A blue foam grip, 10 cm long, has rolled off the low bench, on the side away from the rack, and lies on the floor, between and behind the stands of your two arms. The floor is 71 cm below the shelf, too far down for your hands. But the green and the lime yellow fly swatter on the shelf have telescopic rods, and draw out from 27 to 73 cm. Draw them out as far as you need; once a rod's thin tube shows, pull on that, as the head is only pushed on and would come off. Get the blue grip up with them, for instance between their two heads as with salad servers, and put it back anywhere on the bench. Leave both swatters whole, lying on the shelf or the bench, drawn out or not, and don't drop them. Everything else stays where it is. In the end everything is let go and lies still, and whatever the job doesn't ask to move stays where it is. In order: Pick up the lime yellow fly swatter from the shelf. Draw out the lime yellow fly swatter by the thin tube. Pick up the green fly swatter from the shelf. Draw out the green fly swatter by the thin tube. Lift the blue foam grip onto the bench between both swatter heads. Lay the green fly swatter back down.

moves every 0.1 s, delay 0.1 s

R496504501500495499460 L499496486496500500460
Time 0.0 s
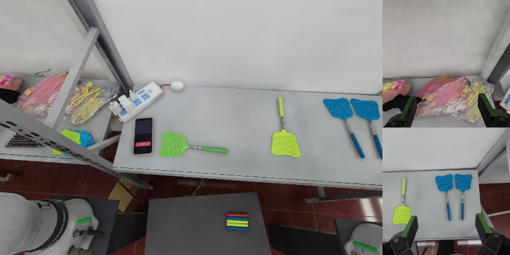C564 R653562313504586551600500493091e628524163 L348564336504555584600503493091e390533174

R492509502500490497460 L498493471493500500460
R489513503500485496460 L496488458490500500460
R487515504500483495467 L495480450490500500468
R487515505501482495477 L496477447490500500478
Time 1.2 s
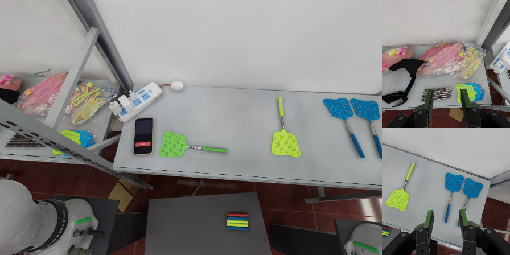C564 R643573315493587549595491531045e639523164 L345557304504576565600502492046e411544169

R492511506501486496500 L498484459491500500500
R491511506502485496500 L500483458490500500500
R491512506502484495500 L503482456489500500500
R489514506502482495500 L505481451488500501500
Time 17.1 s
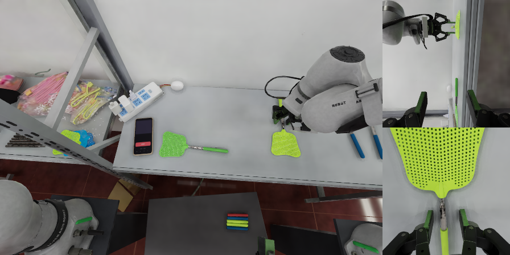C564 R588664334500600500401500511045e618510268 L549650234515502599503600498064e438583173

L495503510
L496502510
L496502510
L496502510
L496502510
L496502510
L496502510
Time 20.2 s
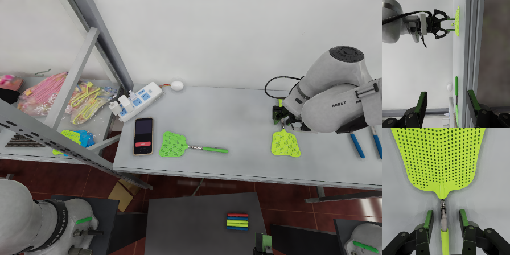C564 R588665333500600500401500511045e618510268 L547650236513501599502600499064e438583173

R502499498
R501498499
R501497500
R500497500
R500497501
R500497500
R500497501
R500497501
R501497500
R500497501
R500495501
R501493501
R500493500
R500493500 Le504496502
R500494500 Le504496502
R500494500
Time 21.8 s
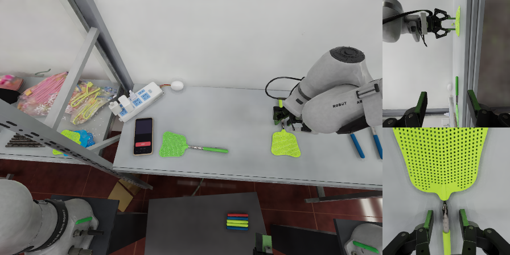C564 R589665333500600499401500511045e618510268 L548650236514501599502600499064e438583173

R500494500501499501460
R500494500501499501460 L499503500
R500494500501499501460 L499503499
R500495499501499501468
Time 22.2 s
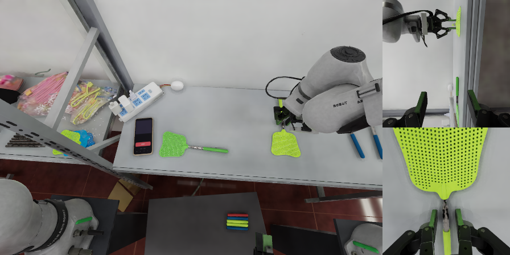C564 R589665333500600500401500511023e618510268 L548650237513501599502600499064e439582173

R500495498501499501478
R499496498501499501487
R499496499501499501492
R498496499501499501492
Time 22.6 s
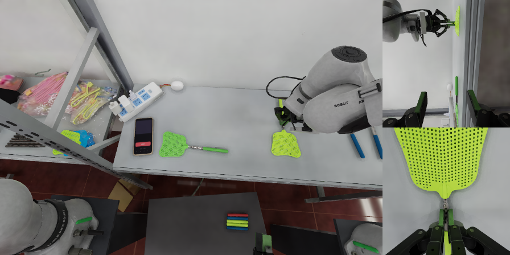C564 R589664333500600500401500511009e618509267 L547650237513501599502600498064e439581173

R498496500501499501492
R498496500
R498496500
R498496500
R498496500
R498483499 L501500501
R498470499 L501500502
R496464494500507500492 L501500503
R494463488499515500492 L500500503
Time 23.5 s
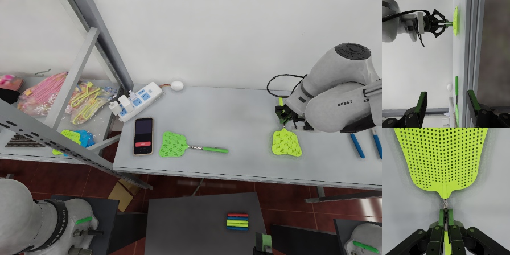C564 R588659334500600501401500511009e619507264 L547650237513501599502600498064e439581174

R491474482499522500492 L500500504e506493504
R487485477499527500492 L500501504e507492504
R485494475498529500492 L499501505
R485499475498530501492 L498500505
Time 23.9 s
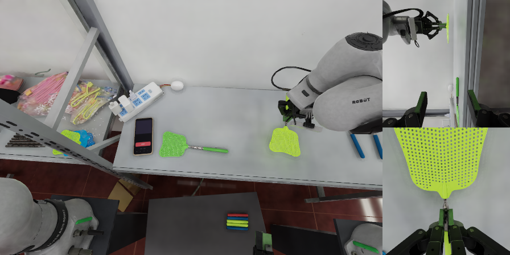C564 R586653329500600502405499532009e620503257 L548650238514500599502600499064e440581174

R486500477498531501492 L498499505499498501500
R486500479499531500492 L497500505
R486499481500531500492 L497501506
R486498482500531500492 L497501506
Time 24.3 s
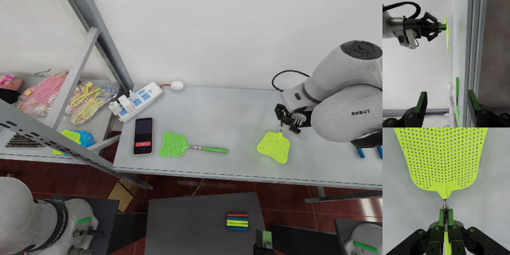C564 R582653323500600500418500557009e619502254 L548650239512501599502600499064e442579175

R486498482501531500492 L497501506e504493503
R486498483501531501492 L497500507e504492503
R486498483501531501492 L496501508
R486498483501531501492 L495500509500499501500
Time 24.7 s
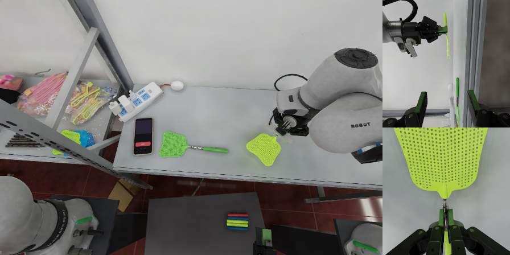C564 R578653317501600500438501578009e618502252 L548650241512501599502600499064e443579176

R487498485501530501492 L495500508
R487498487501527501492 L494500508
R489499489501523501492 L494500507
R492499493501517501492 L495500505
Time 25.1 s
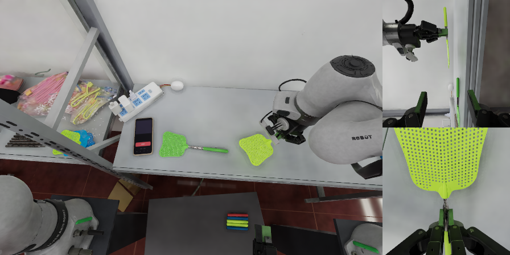C564 R575653312501600499460501591009e617501250 L548650242511500599502600500064e444578176

R493499495501515501492 L495501505e502493501
R493499495501514501492 L496501505e503492502
R492498495501515501492 L495501506
R491498494501515501492 L495500506499499501500
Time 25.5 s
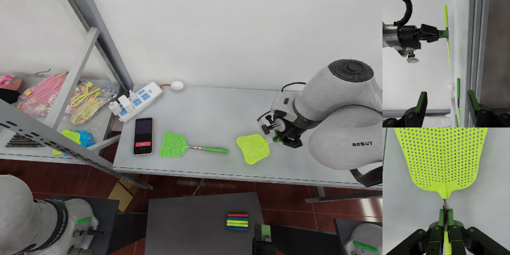C564 R574653310501600499471501596009e617501249 L548650243512500599502600500064e444577177

R491498495501514501492 L495500506
R493498497501510501492 L495500504
R495499499501507501492 L495501503
R496499501501504501492 L495501503
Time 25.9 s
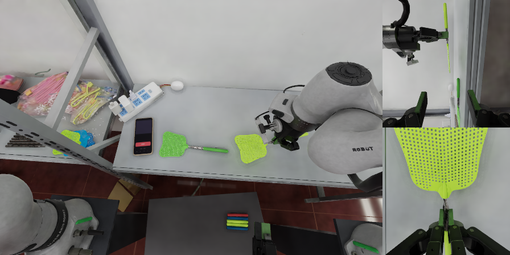C564 R572653309501600499480501598009e616501248 L548650244511500599502600499064e445577177

R497499502501504501492 L495501502
R497499502501503501492 L495500503
R496499502501503501492 L495500503
R496499501501503501492 L495500503
R496499501501503501492 L495500503
R496499501501503501492 L495500503
R496499501501503501492 L496500502
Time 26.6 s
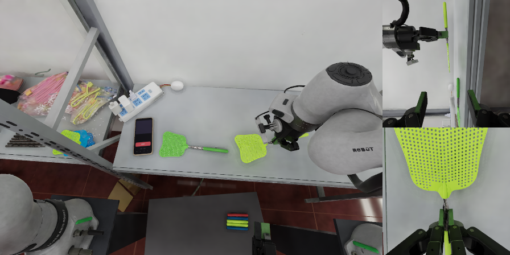C564 R573653309501600499480501598009e616501248 L547650244511500599501600499064e445576177

R496499502501503501492 L497500501
R496499501
R497499501
R498499501
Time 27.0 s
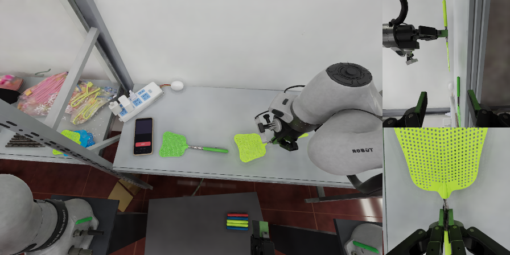C564 R572653309501600500482500598009e616501248 L547650245510501599501600499064e445576177

hold
hold
hold
hold
hold
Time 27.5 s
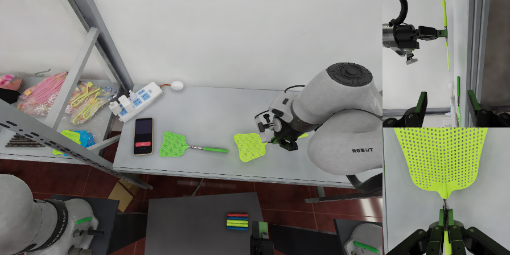C564 R572653309501600500483500598009e616501248 L546650244511501599500600499064e444576177

R496500495500508501492 L501500503
R492500489500516500492 L501499505500499500500
R489501484500523500492 L500499507
R488501481500526500492 L501499508
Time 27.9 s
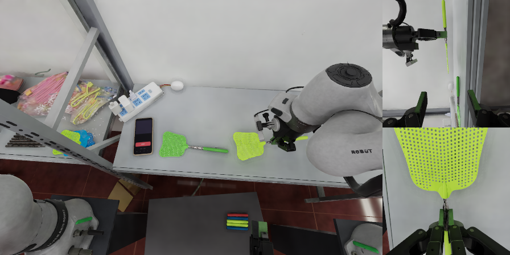C564 R570653307500600500495500600009e616501247 L546651245511501599500600499064e444576177

R489500481500527500492 L501499509
R490500481500527500492 L501500510
R490500481500528500492 L501500510
R490500481500528500492 L502500509500499500500
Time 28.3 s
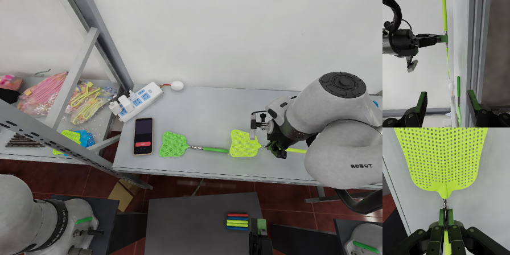C564 R566653302500600500523500597009e615500245 L545651247510500599500600500064e444576177

R490500481500528500492 L502499509
R490500481500528500492 L502499508
R490500481500528500492 L503499508
R490500481500528500492 L502500508500499500500
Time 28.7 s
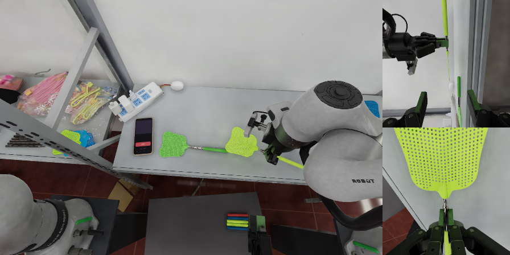C564 R562653296500600500550500586009e614500244 L545651249510500600500600500064e445576177

R489500480500528500492 L502500508
R489500480500528500492 L503500508
R489500480500528500492 L503500508
R489501480500528500492 L503500507
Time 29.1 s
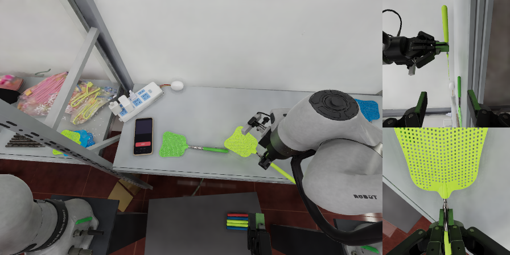C564 R558653291500600500573500568009e613500242 L545651250509500600500600500064e445576177

R489501480500528500492 L503499507500499500500
R489501479500528499492 L503499506e507498506
R489501479500528499492 L503499506
R489500479500528499492 L502500506
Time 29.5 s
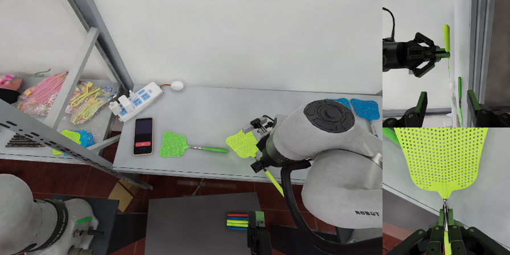C564 R554653286500600500590500544009e612500241 L545650252509499600500600501064e445575178

R490501480500527499492 L501502505
R491501481500525499492 L500503505
R494501486500519499492 L500503503
R495501488500516499492 L501503503
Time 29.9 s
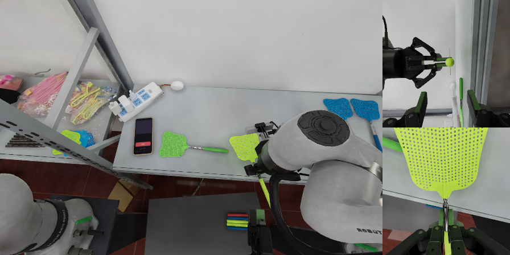C564 R551653280500600500598500519009e611500240 L545650253509499600500600501064e446575178

R496501489500514499492 L501503503
R496501490500513499492 L501503503
R496501490500512499492 L501503503
R496501490500512499492 L501503503
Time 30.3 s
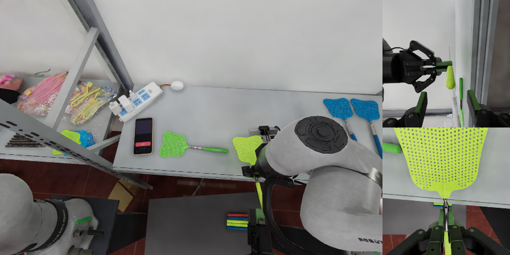C564 R549653278500600500600500504009e611500239 L545650253509499600500600501064e446575178

R496501490500512499492 L501503502
R497501491500509499492 L501503502
R498501493500505499492 L501503502
R499501496 L501502501
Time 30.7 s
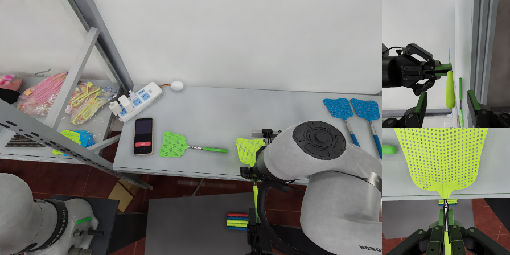C564 R548653276500600500600500493009e611500238 L545650254509500600500600500064e446575178

R500501497
R501501498 L502500499
R501501498 L502500498
R501501498 L502500498
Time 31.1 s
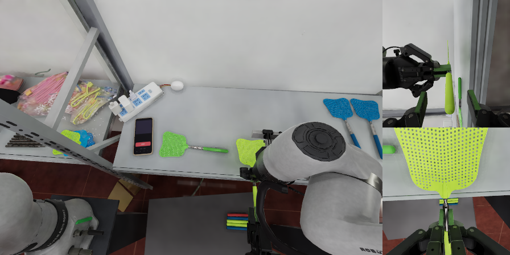C564 R548653276500600500600500492009e610500238 L545651254508500600500600500064e447574179

R501501498 L502500498
R501501498 L502500499
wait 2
R502501501
R503501502
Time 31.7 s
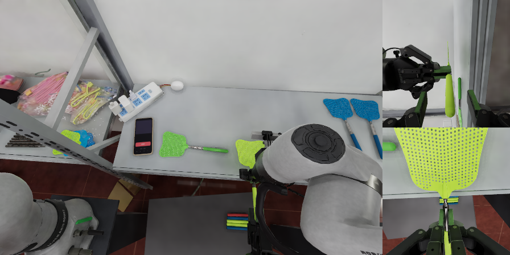C564 R547653275500600500600500493009e610500238 L545651254508501600500600499064e447574179

R502501502
R502501501
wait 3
R501500502
R501500501 L500500500501499500460
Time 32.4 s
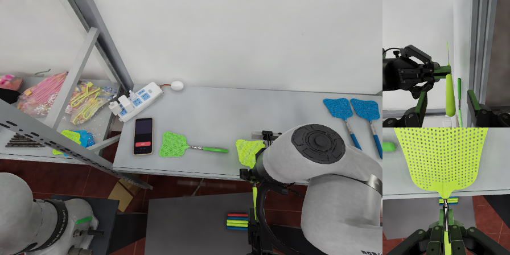C564 R548653275500600500600500493009e610500238 L546651254508501600500600499064e447574179

L500500500501499500460
L499500500501499500460
L499500500501499501460
L499500500502499501460
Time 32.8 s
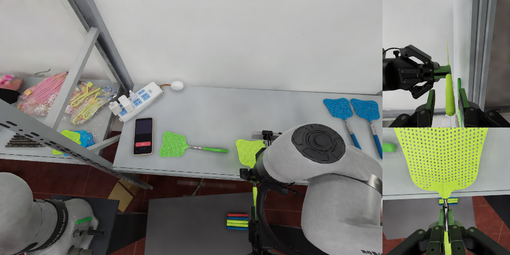C564 R548653275500600500600500493009e611500238 L546651254508501600500600499031e447574179

L499499500502499501470
L499499500502500500479
L500497500502500500488
L500497500502500500488
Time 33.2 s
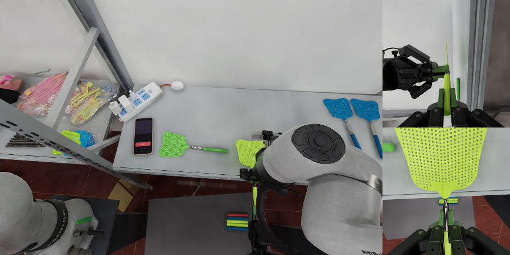C564 R548653275500600500600500493008e611500238 L546652254508501600500600499012e448574179

L500497500502500500488
L499496501
L499496501
L499497501
L499497501
R500501501500500500514 L499497501
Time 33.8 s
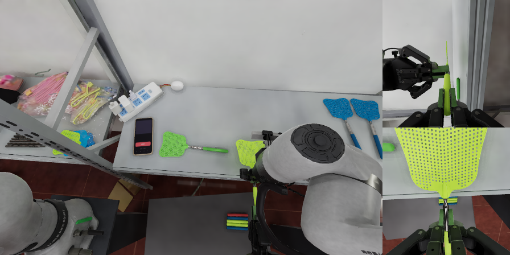C564 R548653275501600500600499493008e611500238 L546652254508501600500600499012e448574179

R500501501500500500512 L499497501
R500501501500500500512 L499497500
L499497500
L500497500
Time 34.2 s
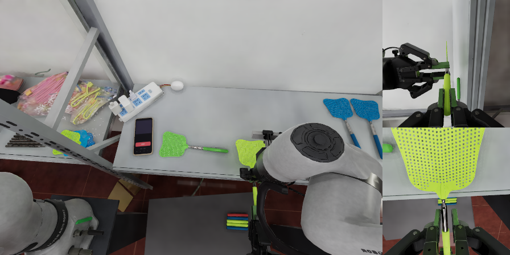C564 R548653275501600500600499492021e610500239 L545651254508501600500600499012e448574179

R498500500 L500497500
R498500500 L500497499
R498500500 L500497499
R498500500 L500497499
R498500500 L501497499
R498500500 L501497499
R498505508 L501497499
R499510517 L501497499
R500511527 L501497499
R501511535 L501497499
R501510540 L500498499
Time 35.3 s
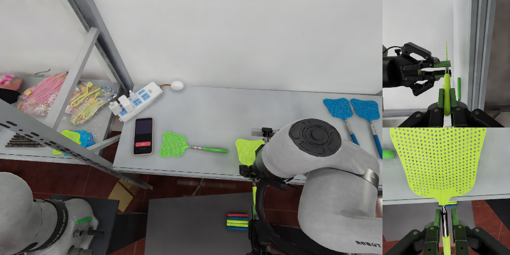C564 R549654280501600500600499492021e609501240 L546651254508500600500600500012e448575179

R501508541
R501507540
R503506542
R504506542 L500499497
